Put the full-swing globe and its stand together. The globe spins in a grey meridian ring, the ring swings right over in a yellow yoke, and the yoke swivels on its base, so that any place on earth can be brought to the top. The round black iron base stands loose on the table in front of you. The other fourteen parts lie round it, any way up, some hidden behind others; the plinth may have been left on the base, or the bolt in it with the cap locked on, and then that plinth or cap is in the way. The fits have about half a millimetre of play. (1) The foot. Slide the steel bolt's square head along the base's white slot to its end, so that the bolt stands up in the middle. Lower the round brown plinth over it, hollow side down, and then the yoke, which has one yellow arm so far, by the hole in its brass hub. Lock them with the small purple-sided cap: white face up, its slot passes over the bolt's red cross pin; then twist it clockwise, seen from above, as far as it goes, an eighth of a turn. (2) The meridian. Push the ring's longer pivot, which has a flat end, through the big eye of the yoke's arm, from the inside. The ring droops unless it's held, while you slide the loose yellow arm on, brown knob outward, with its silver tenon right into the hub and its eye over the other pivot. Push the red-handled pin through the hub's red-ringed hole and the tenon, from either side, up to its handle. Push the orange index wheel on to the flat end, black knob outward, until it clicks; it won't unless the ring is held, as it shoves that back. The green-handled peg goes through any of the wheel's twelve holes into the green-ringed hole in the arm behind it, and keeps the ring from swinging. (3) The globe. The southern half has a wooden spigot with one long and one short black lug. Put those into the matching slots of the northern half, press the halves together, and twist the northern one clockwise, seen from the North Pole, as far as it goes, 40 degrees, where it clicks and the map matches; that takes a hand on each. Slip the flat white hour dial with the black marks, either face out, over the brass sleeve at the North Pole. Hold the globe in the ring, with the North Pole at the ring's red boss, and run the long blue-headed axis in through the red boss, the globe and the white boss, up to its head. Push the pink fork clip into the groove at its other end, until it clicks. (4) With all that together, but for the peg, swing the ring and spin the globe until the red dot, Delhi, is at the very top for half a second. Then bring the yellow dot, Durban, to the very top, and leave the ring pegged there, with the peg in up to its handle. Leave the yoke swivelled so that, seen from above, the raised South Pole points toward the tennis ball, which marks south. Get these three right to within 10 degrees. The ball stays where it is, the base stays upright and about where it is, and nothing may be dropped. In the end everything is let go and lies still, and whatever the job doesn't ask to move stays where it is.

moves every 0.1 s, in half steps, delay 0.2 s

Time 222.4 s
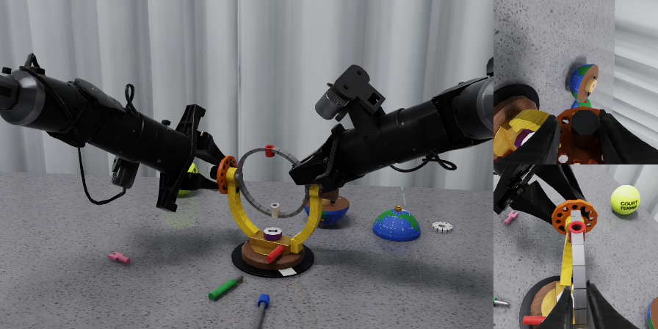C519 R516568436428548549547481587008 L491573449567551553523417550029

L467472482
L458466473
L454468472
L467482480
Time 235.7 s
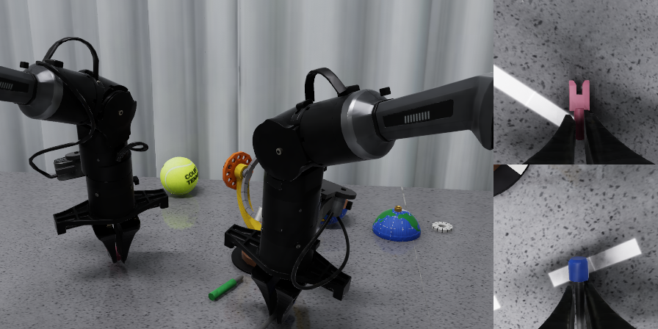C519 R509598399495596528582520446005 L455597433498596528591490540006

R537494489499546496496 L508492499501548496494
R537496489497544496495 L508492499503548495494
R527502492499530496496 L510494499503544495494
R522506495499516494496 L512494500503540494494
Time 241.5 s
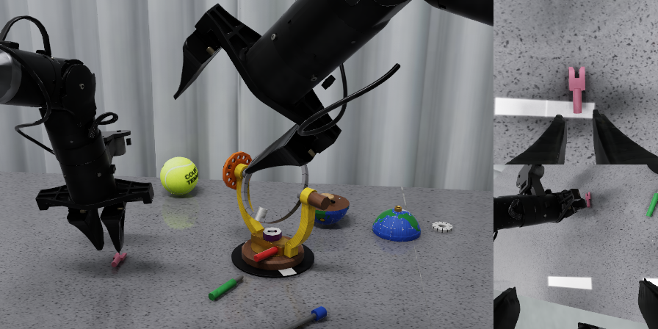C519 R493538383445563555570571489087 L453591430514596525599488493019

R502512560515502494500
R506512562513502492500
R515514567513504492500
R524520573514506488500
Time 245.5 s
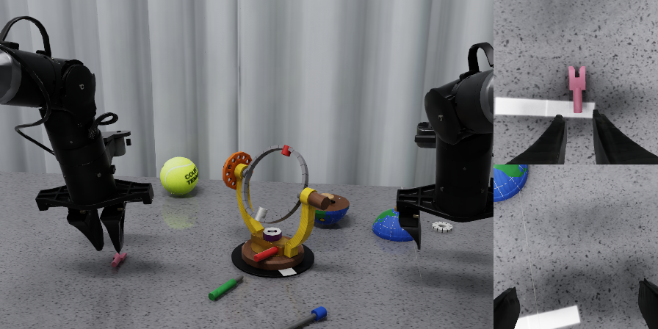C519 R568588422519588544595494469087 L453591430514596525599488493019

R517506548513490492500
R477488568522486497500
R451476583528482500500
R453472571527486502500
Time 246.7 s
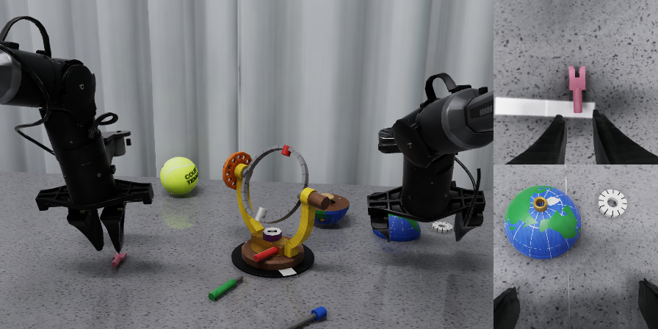C519 R561592442517580558598491484087 L453591430514596525599488493019

R406448565534478511500
R428450550528482510500
R441450540526484511500
R446448536524486511500
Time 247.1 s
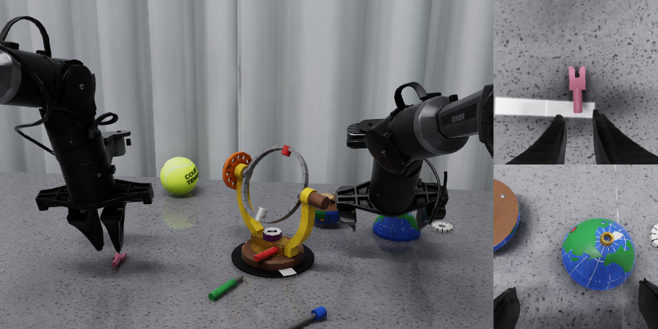C519 R550592451510574566600493492087 L453591430514596525599488493019

R448448535524486511500
R444446534526486511500
R444446532526486513500
R442444532524486513500
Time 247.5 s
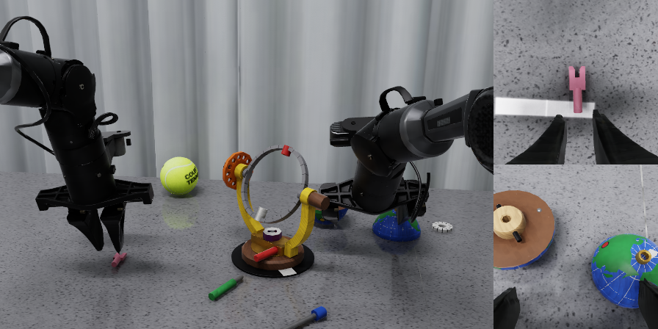C519 R544592454506572569600495497087 L453591430514596525599488493019

R444446534524486513500
R446448534524486513500
R453454537522488513500
R461456538520490511500
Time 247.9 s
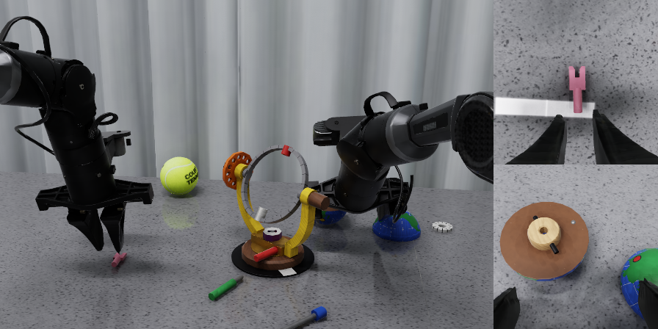C519 R538592457501569572600496502087 L453591430514596525599488493019

R466454535520492511500
R470452530520492511500
R472452530520492511500
R474452530520492511500
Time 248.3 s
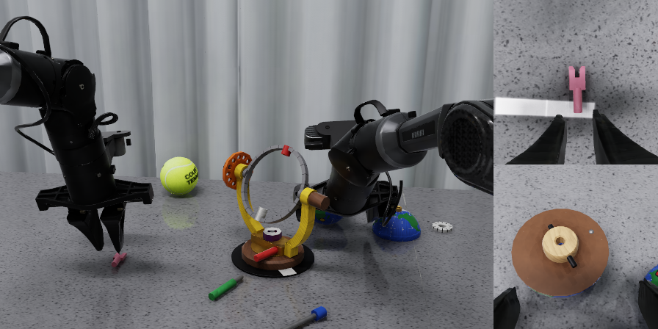C519 R535594461500568573600497503087 L453591430514596525599488493019

R476450530518494512500
R478448527517494510500
R481444523517494510500
R482442517518494512500
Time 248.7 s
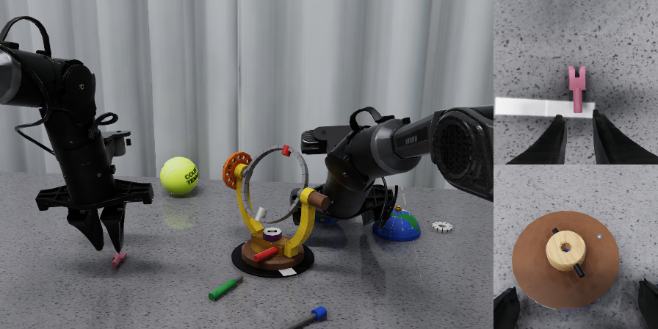C519 R534596463499568574600497504087 L453591430514596525599488493019

R482440515518494512500
R482440515518496512500
R484440514518496512500
R482440513518494512500
R486444512516496510500
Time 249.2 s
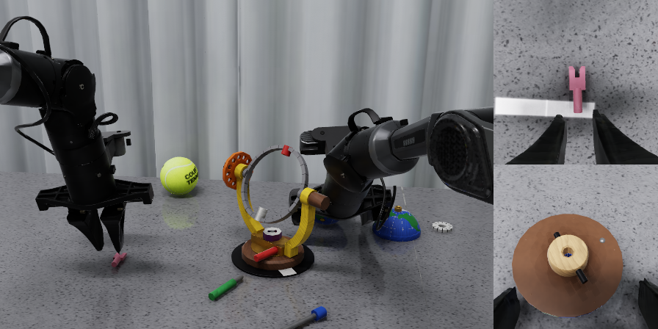C519 R534597464499567574600497504087 L453591430514596525599488493019

R491452509513498506500
R497468505509500505500
R498486502
hold
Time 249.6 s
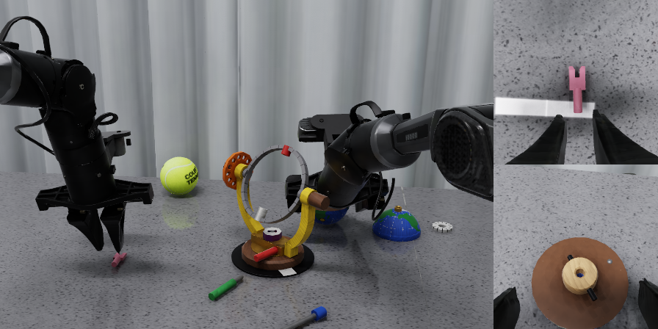C519 R532591466495563578600501506087 L453591430514596525599488493019

hold
hold
hold
hold
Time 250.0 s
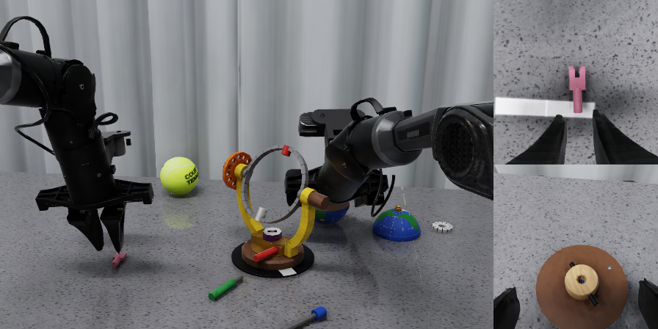C519 R531590466494561579600502506087 L453591430514596525599488493019

hold
R501510506
R502516514500502498500
R502514514
R502520516
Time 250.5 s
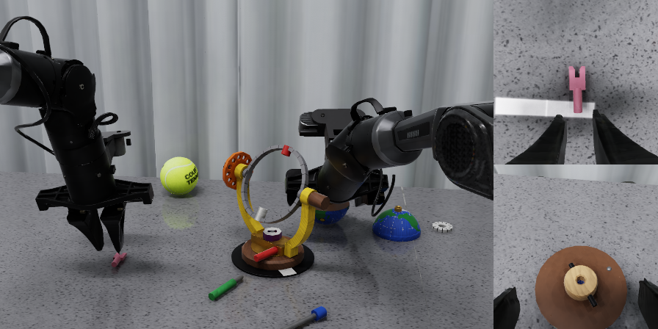C519 R531589467494561579600501506087 L453591430514596525599488493019

R500522516
R500520514
R500518514
R500518514
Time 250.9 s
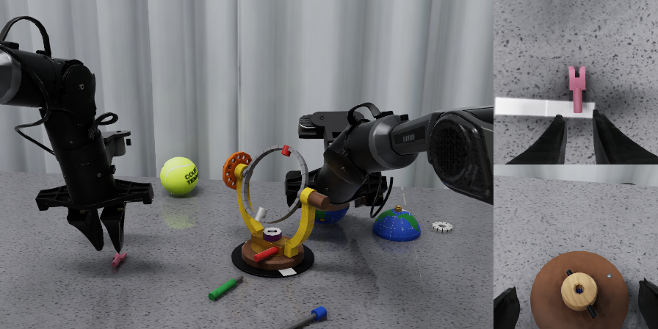C519 R532591469495561579600501505087 L453591430514596525599488493019

R500516516
R498516516
R497514510
R499512506
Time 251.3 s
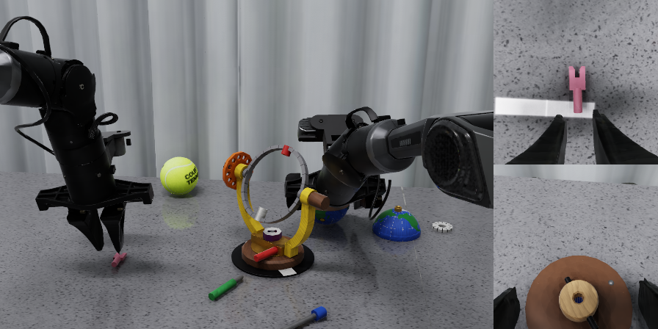C519 R532593471496561579600501505087 L453591430514596525599488493019

R500510502
R500508502
R498508502
R498508502500500500494
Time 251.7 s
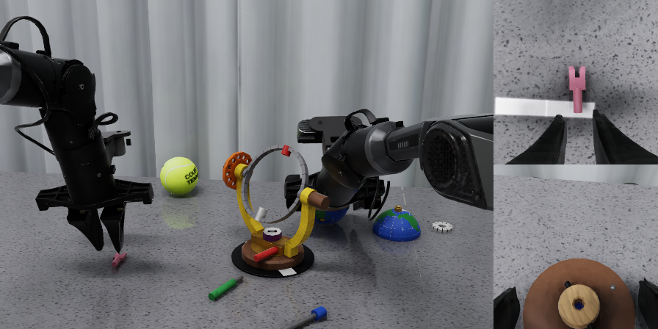C519 R532593472496561579600500505087 L453591430514596525599488493019

R498506500500500500494
R500504500
hold
hold
hold
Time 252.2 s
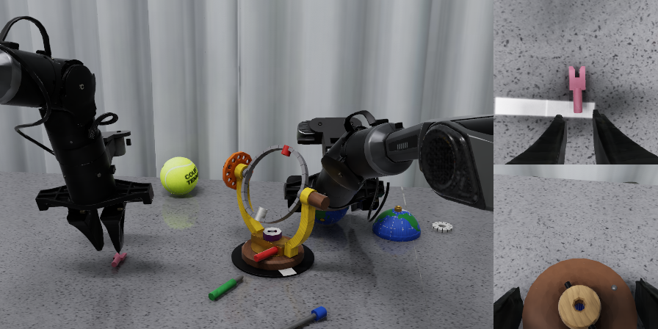C519 R532594472496561579600501505082 L453591430514596525599488493019

R500504500500500500486
R500504498498500500486
R500504498498500500494
R500504498498500500495
R500504498498502500495
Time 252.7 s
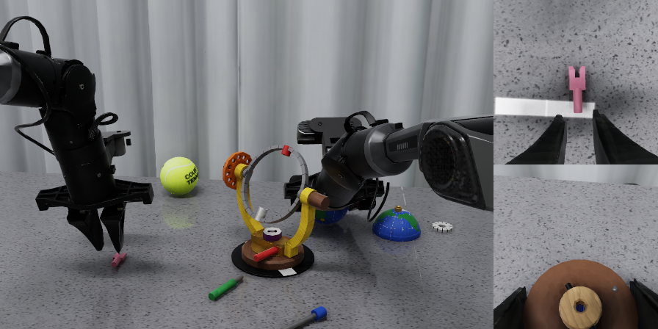C519 R532594472495560580600501505073 L453591430514596525599488493019

R500504498498502500495
R500504498498502500460
hold
hold
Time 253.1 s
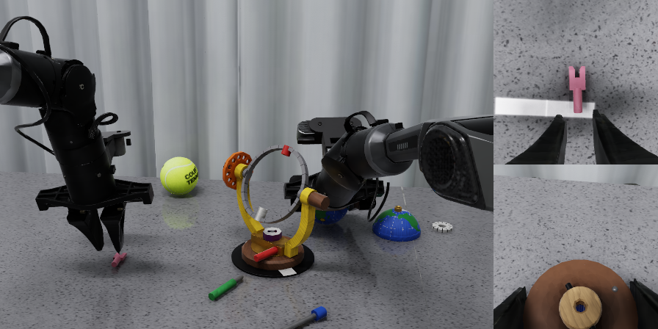C519 R532594472495560580600501505073 L453591430514596525599488493019

hold
hold
hold
hold
hold
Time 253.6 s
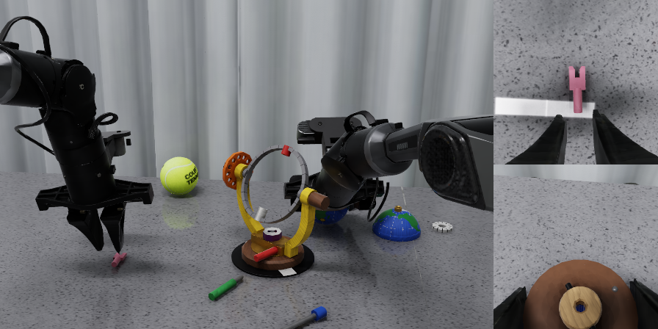C519 R532594472496560580600501505073 L453591430514596525599488493019

hold
R502490500 L518476502505498491540
R504480497 L538450501510498484540
R504476497 L541446502512498482540
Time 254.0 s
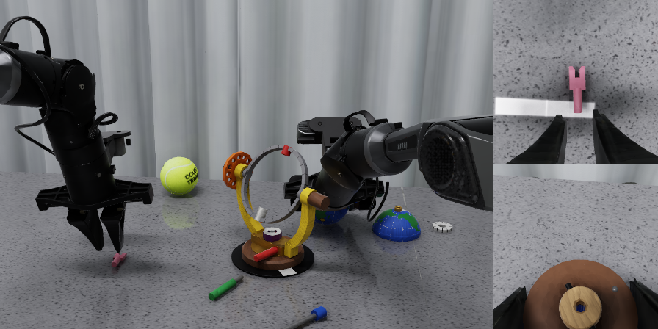C519 R532594472496561579600501504073 L453591430514596525599488493027

R506472497500502502490 L552436499513496476533
R509464495501504504490 L558430496512496472520
R511458494503504504490 L564422493514496470506
R510460497 L550440497511498476500
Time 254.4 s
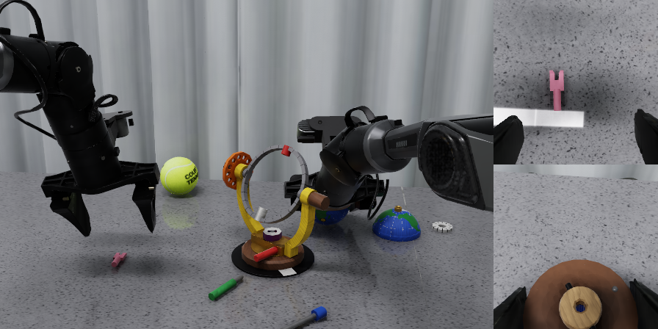C519 R532594471497563578600501503073 L458583430521593531598480493084

R517452490503506508490 L551442489509498475500
R526442482500512512490 L556438482508498471500
R533436475498516514490 L567426475508498467500
R526444482501510510490 L552442483506498473500
